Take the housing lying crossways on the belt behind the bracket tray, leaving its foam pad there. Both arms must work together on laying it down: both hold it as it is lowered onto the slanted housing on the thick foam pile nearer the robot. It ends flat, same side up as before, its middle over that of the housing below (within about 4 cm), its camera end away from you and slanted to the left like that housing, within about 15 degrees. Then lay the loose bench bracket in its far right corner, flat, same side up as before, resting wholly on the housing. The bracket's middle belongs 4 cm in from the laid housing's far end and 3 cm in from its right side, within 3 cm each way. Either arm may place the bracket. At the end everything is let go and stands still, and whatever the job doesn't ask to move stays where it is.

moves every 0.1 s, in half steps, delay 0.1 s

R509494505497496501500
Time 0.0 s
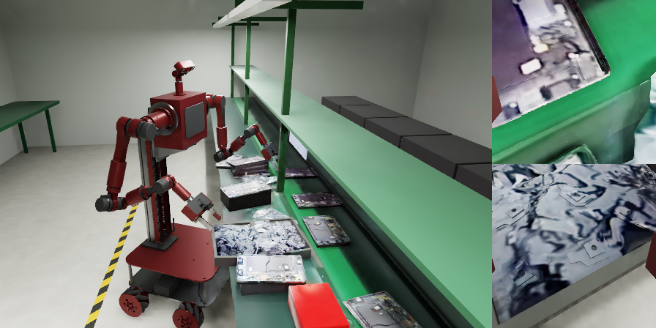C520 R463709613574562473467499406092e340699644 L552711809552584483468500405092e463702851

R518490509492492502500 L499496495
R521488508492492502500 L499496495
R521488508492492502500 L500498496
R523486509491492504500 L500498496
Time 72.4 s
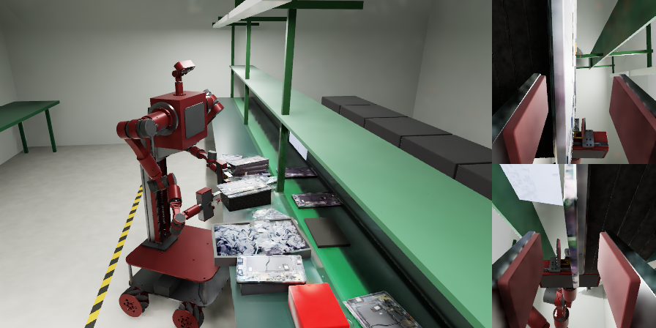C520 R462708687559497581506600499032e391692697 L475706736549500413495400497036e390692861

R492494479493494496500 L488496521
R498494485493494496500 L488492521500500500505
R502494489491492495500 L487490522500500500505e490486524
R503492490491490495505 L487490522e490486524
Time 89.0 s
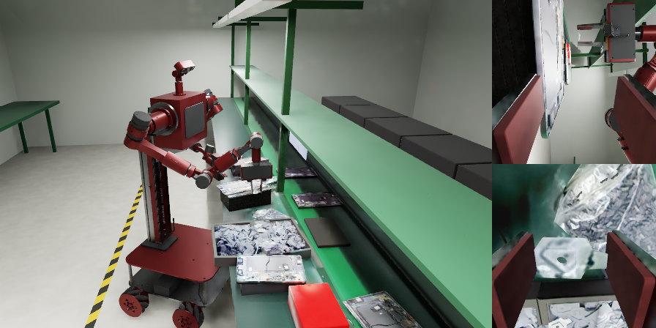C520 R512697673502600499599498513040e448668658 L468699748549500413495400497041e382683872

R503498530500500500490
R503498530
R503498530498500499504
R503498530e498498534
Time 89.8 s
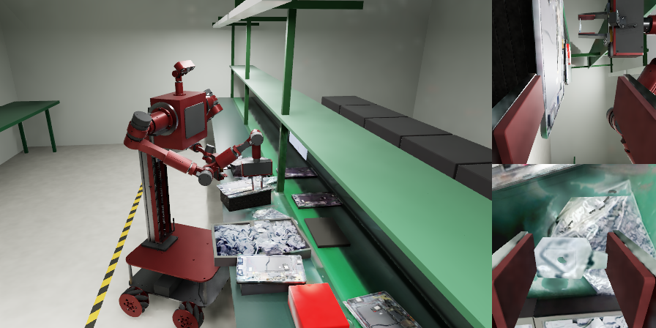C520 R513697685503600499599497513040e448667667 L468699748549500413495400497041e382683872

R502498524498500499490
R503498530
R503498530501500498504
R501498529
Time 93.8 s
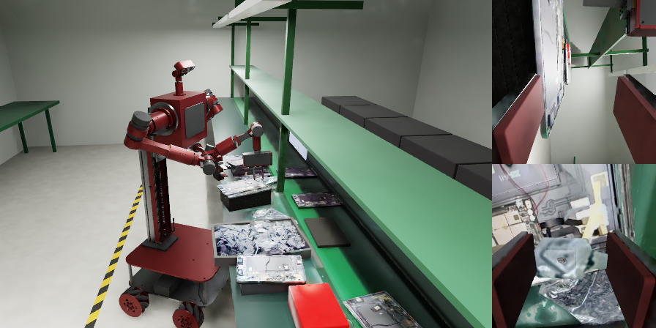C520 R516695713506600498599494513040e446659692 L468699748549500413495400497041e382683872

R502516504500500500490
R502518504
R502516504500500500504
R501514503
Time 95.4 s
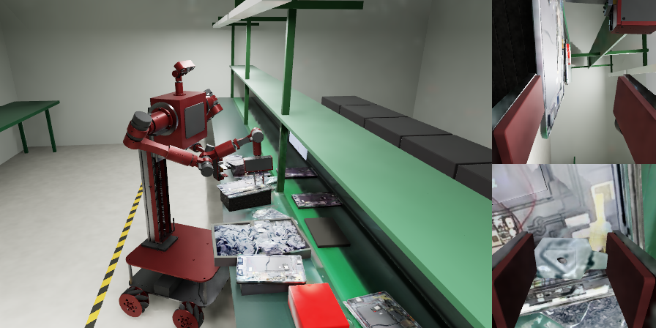C520 R517703714507600498599494513040e443661694 L468699748549500413495400497041e382683872

R500506500500500500490
R500506500
R500506500500500500504
R500506500
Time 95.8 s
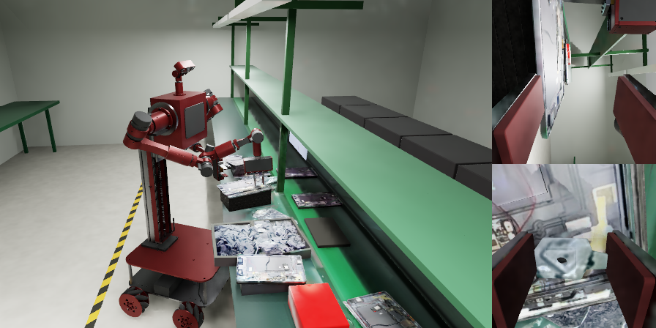C520 R517704715507600499599493513041e443661695 L468699748549500413495400497041e382683872

R500506500500500500490
R500506500e494498510
R500504500500500500504e496498511
hold
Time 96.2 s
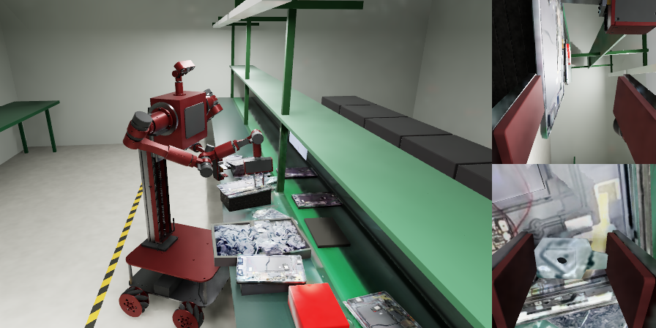C520 R517705714507600498599494513040e442662695 L468699748549500413495400497041e382683872

R500500500500500500490
hold
R500502500500500500504
hold
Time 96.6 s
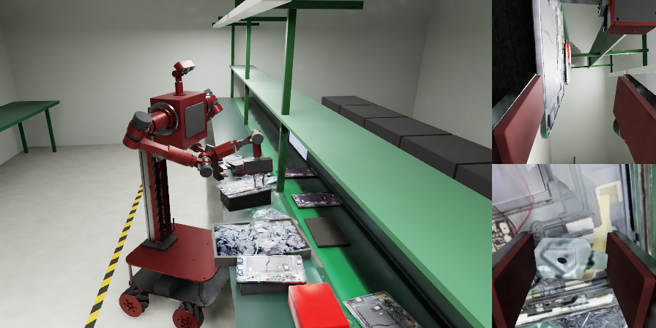C520 R517705714507600498599493513041e442662696 L468699748549500413495400497041e382683872

R500504500500500500490
hold
R500502500500500500514
R500502500500500500511
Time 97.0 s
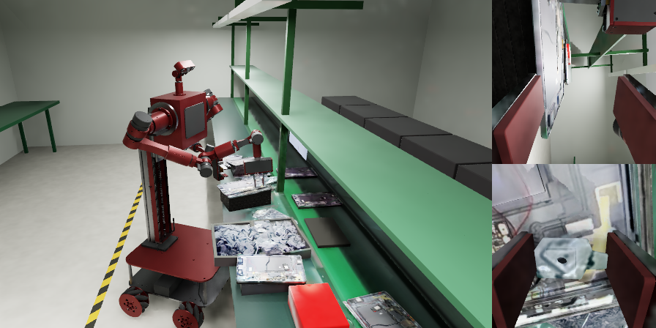C520 R517705714508600498599493513048e442662696 L468699748549500413495400497041e382683872

hold
hold
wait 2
R500488500
R500476500
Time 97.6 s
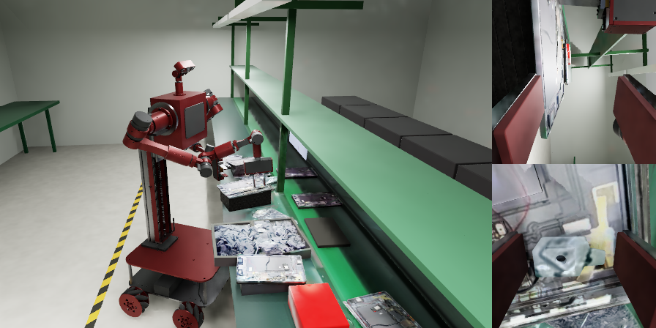C520 R517705714507600498599494513051e442661696 L468699748549500413495400497041e382683872

R501476498
R501474498
R499472497
R499470497
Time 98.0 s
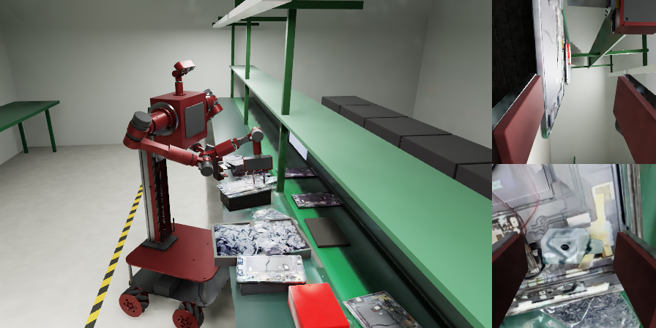C520 R516700714506600499599494513051e443660696 L468699748549500413495400497041e382683872

R499472497
R498472496
R498478499e501488510
R496478495e500492512
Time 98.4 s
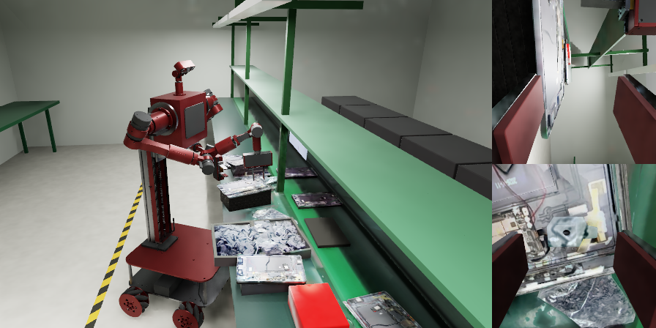C520 R516695714506600498599494513051e444658696 L468699748549500413495400497041e382683872

R492476490
R491476488
R491476488
R491476488
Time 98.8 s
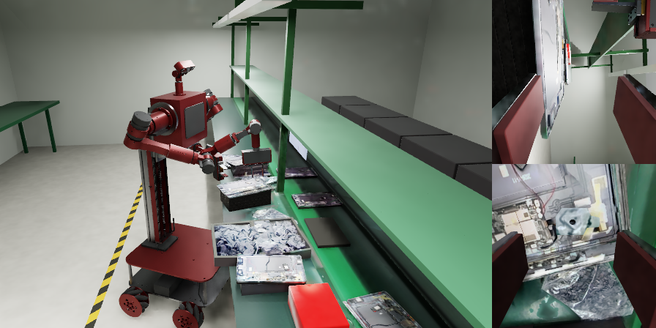C520 R514689712507600499599494514051e445657697 L468699748549500413495400497041e382683872

R493476489
R495484492
R495484492
R493480489
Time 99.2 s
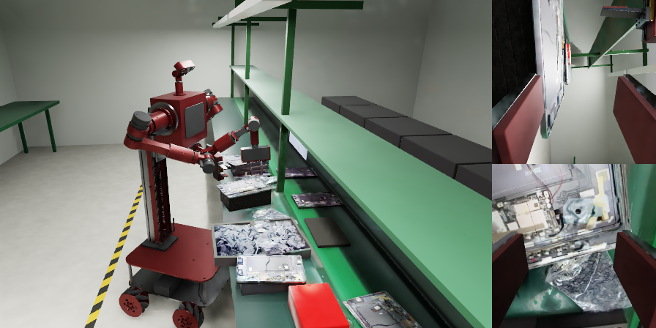C520 R513685710507600499599494514051e445656697 L468699748549500413495400497041e382683872

R493480489
R497488493
R499496497e497496510
Re497498510
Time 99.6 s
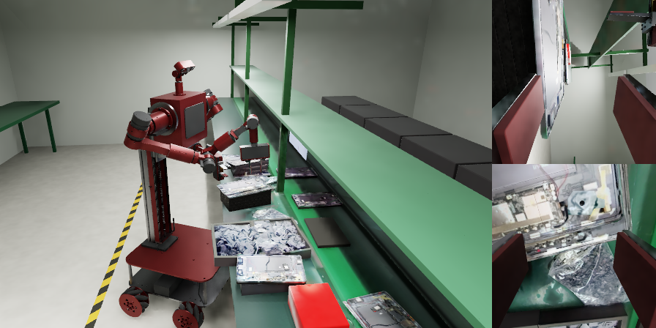C520 R512683708506600498599494513051e446656696 L468699748549500413495400497041e382683872

hold
hold
hold
hold
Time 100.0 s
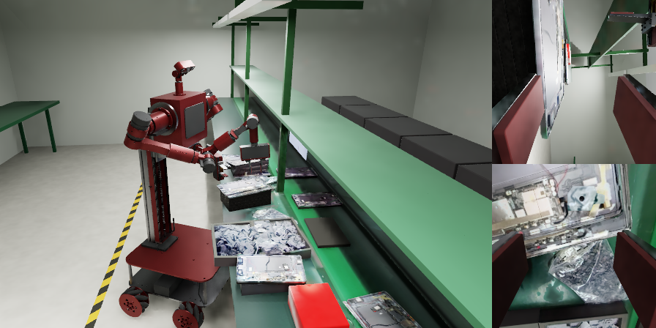C520 R512682708507600498599494513051e445656697 L468699748549500413495400497041e382683872

hold
hold
hold
hold
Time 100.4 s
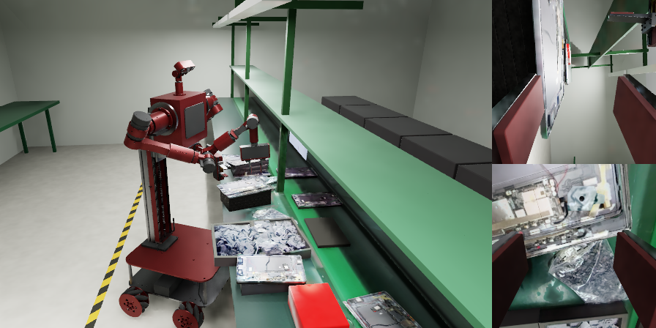C520 R512682708507600498599494513051e445656697 L468699748549500413495400497041e382683872

hold
hold
hold
hold
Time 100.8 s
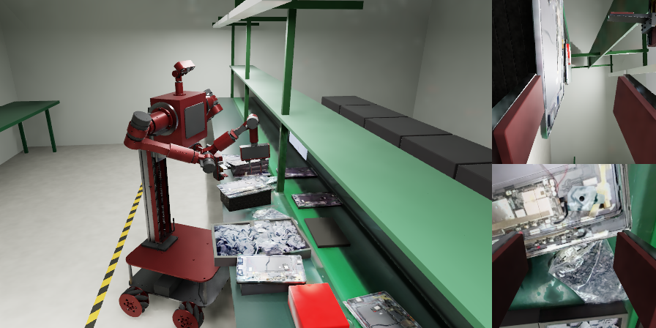C520 R512682708507600498599494513051e445656697 L468699748549500413495400497041e382683872

hold
hold
hold
hold
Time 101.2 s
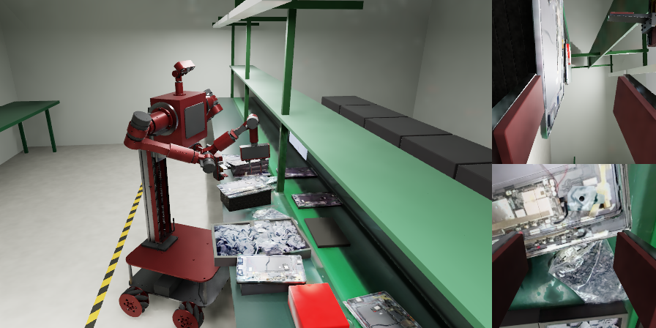C520 R512682708507600498599494513051e445656697 L468699748549500413495400497041e382683872

done
